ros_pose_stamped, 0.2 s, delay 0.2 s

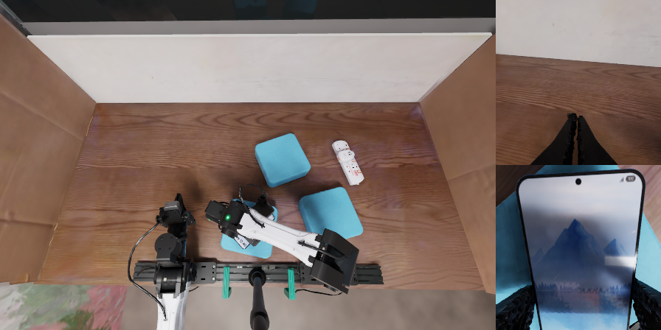R 156 21 101, 5 -20 -98, -72 -68 10, 75. L 242 270 168, 98 11 -14, 11 -99 2, 0. Camera 65 28 898, 38 1 -93, 0 -100 -1
right_pose: {position: {x: 0.1556, y: 0.0211, z: 0.1014}, orientation: {x: 0.915, y: -0.389, z: 0.064, w: 0.083}}
right_gripper: {position: 0.0751}
left_pose: {position: {x: 0.2421, y: 0.2698, z: 0.1677}, orientation: {x: -0.754, y: -0.048, z: -0.654, w: 0.029}}
left_gripper: {position: 0.0000}

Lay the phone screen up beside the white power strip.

right_pose: {position: {x: 0.1933, y: -0.0261, z: 0.1340}, orientation: {x: 0.941, y: -0.329, z: 0.070, w: 0.032}}
right_gripper: {position: 0.0342}
left_pose: {position: {x: 0.2421, y: 0.2698, z: 0.1680}, orientation: {x: -0.754, y: -0.049, z: -0.655, w: 0.029}}
